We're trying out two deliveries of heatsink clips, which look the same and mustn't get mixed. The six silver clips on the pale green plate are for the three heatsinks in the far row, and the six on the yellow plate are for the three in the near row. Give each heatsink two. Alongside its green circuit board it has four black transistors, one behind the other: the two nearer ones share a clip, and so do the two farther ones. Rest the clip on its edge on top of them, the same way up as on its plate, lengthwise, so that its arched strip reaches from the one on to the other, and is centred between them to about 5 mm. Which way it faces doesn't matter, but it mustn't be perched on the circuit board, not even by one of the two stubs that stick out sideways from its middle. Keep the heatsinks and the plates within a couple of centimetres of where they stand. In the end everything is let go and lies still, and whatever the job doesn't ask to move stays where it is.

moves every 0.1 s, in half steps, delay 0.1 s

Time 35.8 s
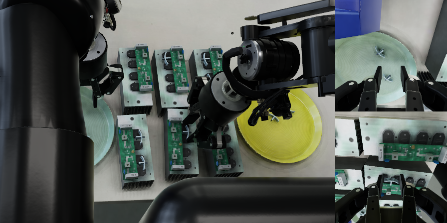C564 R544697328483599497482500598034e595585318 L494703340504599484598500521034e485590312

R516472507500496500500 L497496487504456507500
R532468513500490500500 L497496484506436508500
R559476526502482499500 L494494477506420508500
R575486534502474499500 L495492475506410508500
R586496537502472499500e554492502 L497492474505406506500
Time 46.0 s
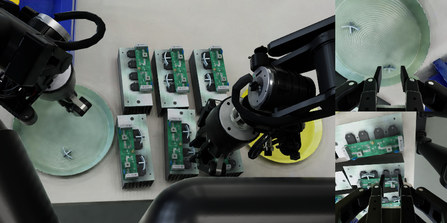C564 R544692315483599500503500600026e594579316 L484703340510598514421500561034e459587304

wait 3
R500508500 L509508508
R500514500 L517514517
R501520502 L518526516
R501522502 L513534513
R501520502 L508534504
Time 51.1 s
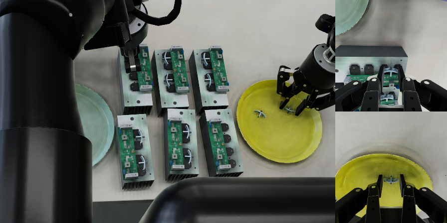C564 R602711350494599484407500536030e611600319 L514697365516598514481489598026e485594313

R497502500500500500466 L497500503500500500509
R497496500500500500475 L500500500500500500506
R498496501500500500475
R498496501500500500475
hold
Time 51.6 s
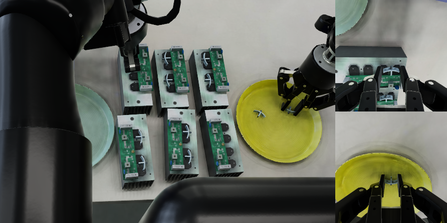C564 R602710349494599484406500535026e611599319 L514697365515598514481489598034e484593312

hold
R498484501501502502490 L499486498
R497468500501504502490 L497472497
R483444496502520499490 L480474467499490498500
R468428487503536497490 L460486434496480498500
R445428475504550499490 L443498404493474498500
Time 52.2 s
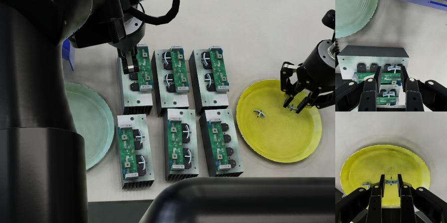C564 R598701348493599486413500549026e611589319 L510694358515598513474491596034e478588311

R434436464502558499490 L440504397495470497500
R423452455500560500490e469430484 L438510392492466496500
R417466454501562502490e464444486 L438512392492464496500
R420482452500560500490 L440520394492466496500
R414488450498558501490 L438524392492468496500
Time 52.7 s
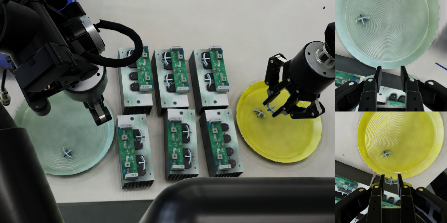C564 R579691338486599494455499589026e607573316 L495697332513598513447496585034e459582303

R422496453498548501490 L446526407493474498500
R431502458497536503490 L455526418495478497500
R453506469498524501490e502516506 L469520445496486498500
R469506479498514501490e508518506 L478516461497492500500
R484504487498506501490 L493508485
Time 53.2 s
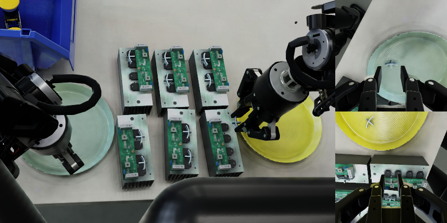C564 R564691330483599498485500599026e604573316 L485702316513598512434500575034e449585297

R496502495 L497504490
hold
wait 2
R500508497 L508508509
R499516496 L514514520
R500522497 L517524520
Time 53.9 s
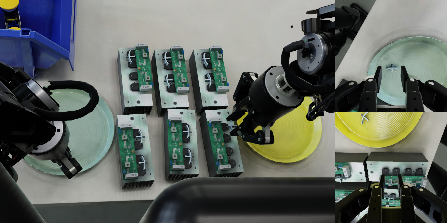C564 R563692329484599498485500599026e604575317 L486704316513598512433500575034e449587297

R500524500498502501490 L513532513498498501500
R501520502e514528507 L507532505
R501518502e516526507 L504528502
R498510501 L502518499
R501506502 L502510499
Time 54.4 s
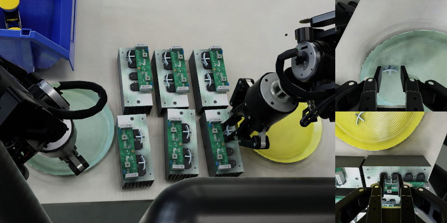C564 R563697328483598497486500599026e606580318 L487710318512599511433500574034e452592300

R501502504502500499514 L501504502502500499466
R500500503500500500508 L501502502502500499466
R501500502500500500506e510506502 L500502500500500500476
Re511506501 L500502500500500500476
L498500501500500500476
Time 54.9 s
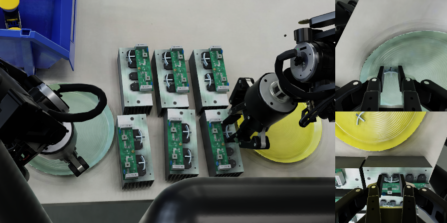C564 R563697329483599497486500599034e606580318 L487711318513598512433500574025e452592300

hold
hold
R500488500 L500488500
R500474500 L500474500500502500490
R518476516502482499500 L512450514500510500490
R540484529502466499500 L520432527500518500490
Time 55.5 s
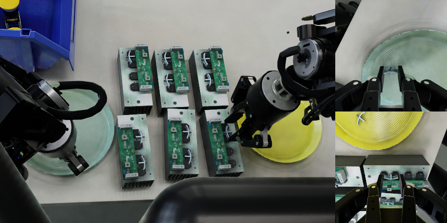C564 R564694329483599496480501598034e607579318 L488706318513599510435501576025e453589301

R561496545503454497500 L541428555502530499490
R567504548502444496500 L555434572501536502490
R570512549502438496500 L565450587503540500490
R567516546500436497500 L569464588503542500490
R564520543499440498500 L566480585503540500490
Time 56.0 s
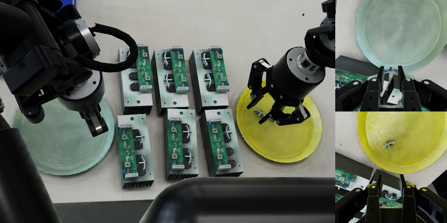C564 R580695340489599490432500574034e609580318 L500693335515599505462501592025e463581305

R564524543498442501500 L569488586502538499490
R556526536498454501500 L560498572502530499490
R547526531500466500500e487542506 L553506560503524500490
R530522520500478500500e483532504 L538510539500514500490
R524518514499484498500 L523508525500508500490
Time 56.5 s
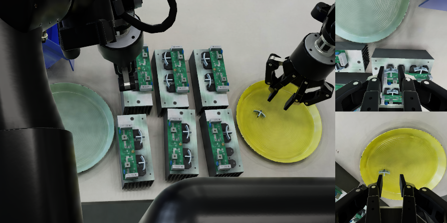C564 R592700349493599485409500541034e609589319 L514692352517599502486500599025e478585311

R512510505499492498500 L509504511
R507506502 L504502502
R502502499
hold
hold
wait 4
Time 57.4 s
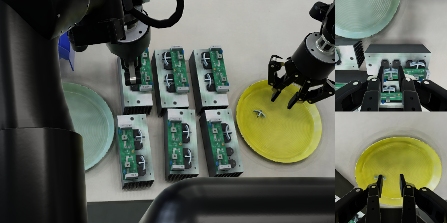C564 R593701349494599484408500539034e607591320 L515692353517599502487500599025e481587312

R486506496 L500506500
R474510491500502500500 L500512500
R460516484 L500514500
R459518482498502501500 L500516500
R469526484 L500516500
R481532490498502501500 L500514500
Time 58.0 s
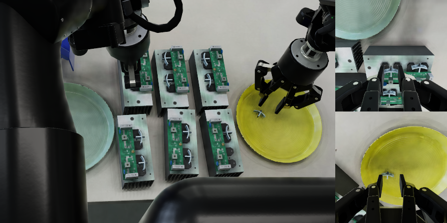C564 R586706346494599484409501541034e604594319 L515696353517599502487500599025e482589312

R489530496 L500512503
R494524500 L498510501
R496516501 L500506500
R497510500
R497504500501500502466 L500500503500500500514
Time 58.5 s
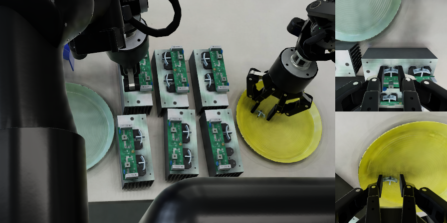C564 R585711346494599484409501542034e603598319 L515698353517599502487500599025e482591312

R497502500501500502466 L498500501500500500509
R499502498500500500475 L500500500500500500506
R499500498498500501475
R499502498498500501475
hold
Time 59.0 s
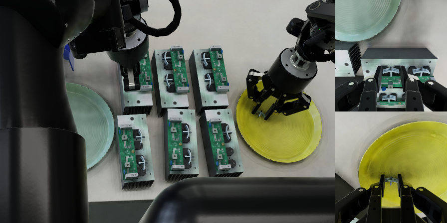C564 R585711346493599484409500541026e603598319 L515698353517599502487500599034e482591312

hold
hold
R499488498 L500490500
R499474498500504500490 L500480500
R492452494503518500490 L486466493500500497500
R484436487503532500490 L473456483500502494500
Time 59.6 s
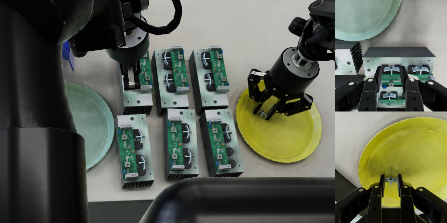C564 R584705344492599486413500550026e604590319 L514694351518598501488501599034e477587310

R472430466502546499490 L449462470502502490500
R464434454503556497490 L428470458503502487500
R456448438501558502490 L414484447501500486500
R452460436501560502490 L412488448503500485500
R452474430500558503490e503462487 L418496449501500486500
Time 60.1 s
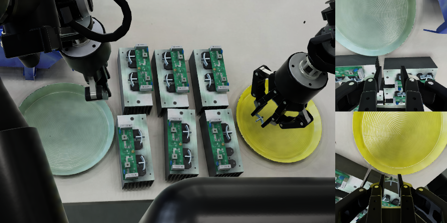C564 R575693331487599493452500588026e607575317 L496689339530595502492500600034e460579303

R449482430498556504490 L425498454501500486500
R457492437497546503490 L438500460499500490500
R461498447498534504490 L446502464499500493500
R471502462500522503490 L465502477
R480506473498512501490 L476502484
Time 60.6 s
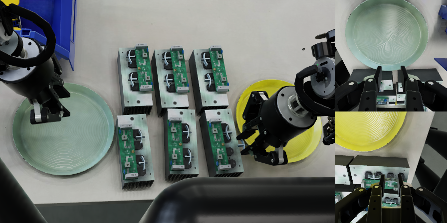C564 R566692318484599497483500599026e607572316 L484689331536593503493500600034e449578295

R487502487e509514505 L491500492
R493500495e513510503 L497500497
R496498501
R496500501
R496500501
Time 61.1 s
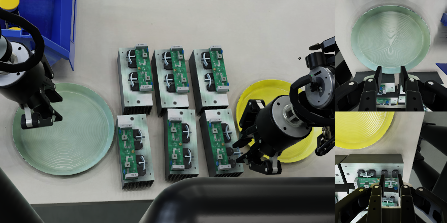C564 R565692317484599497485501599026e608575317 L483689330537593502493500600034e448578294

R496498501
R497498503
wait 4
R498510501
R498520501
R500526497
R503526497
R503518497
R503512497e511516504
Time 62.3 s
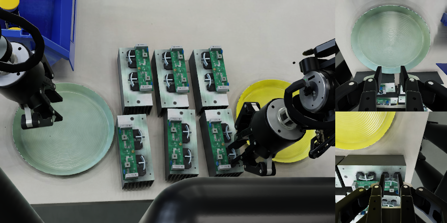C564 R565697317483599497485500599026e607578318 L483689330537593502493500600034e448578294

R504506499500500500514e514514504
R502504499500502500508
R502502499500500500506
R502502496
R502502496
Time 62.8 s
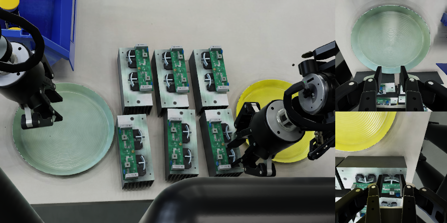C564 R565697317483599498485500599034e609580318 L483689330537593502493500600034e448578294

R502502496
hold
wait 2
R501488502
R501474502
R523460518501502504500
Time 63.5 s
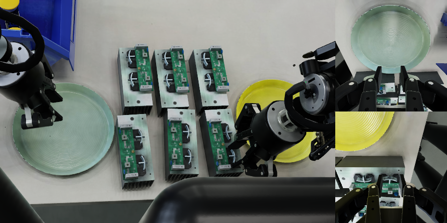C564 R566694317483598497485501599034e613577316 L483689330537593502493500600034e448578294

R541454533501504510500
R573466556500508513500
R588478567500508516500
R597490572500510516500
R595496569500510516500
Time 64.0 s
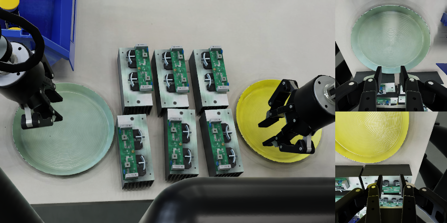C564 R584688330469595497489500599034e627573312 L483689330537593502493500600034e448578294

R583502558499508511500
R570504549499506508500
R547504534500504506500
R533502524
R515500511
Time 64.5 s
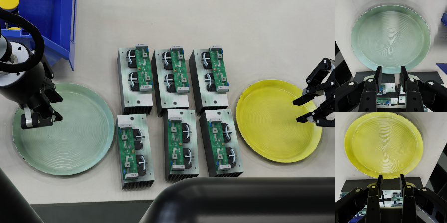C564 R596689339463593497492500600034e636576309 L483689330537593502493500600034e448578294

R507500505
hold
hold
hold
hold
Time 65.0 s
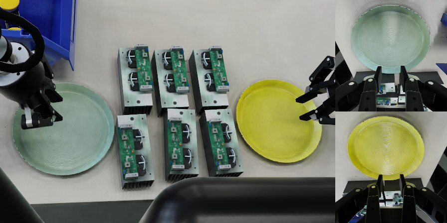C564 R597689339464593497492500600034e636576309 L483689330537593502493500600034e448578294

hold
hold
hold
hold
hold
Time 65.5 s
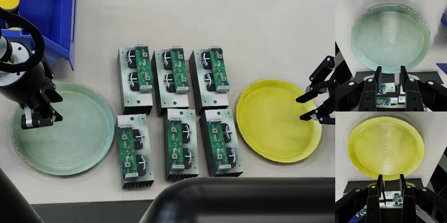C564 R597689339464593497492500600034e636576309 L483689330537593502493500600034e448578294

hold
hold
hold
hold
hold
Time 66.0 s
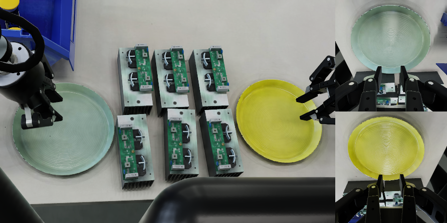C564 R597689339464593497492500600034e636576309 L483689330537593502493500600034e448578294

done
